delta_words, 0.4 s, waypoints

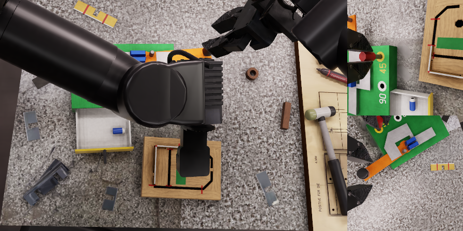R 213 742 342, -31 94 16, 46 0 89, 40. L 134 782 248, -2 94 33, -100 0 -7, 17. Camera 866, 17 96 24, 98 -18 0

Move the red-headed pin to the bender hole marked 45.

R right 0 tipaway 0 open 1 L down 10 tipaway 0 close 13
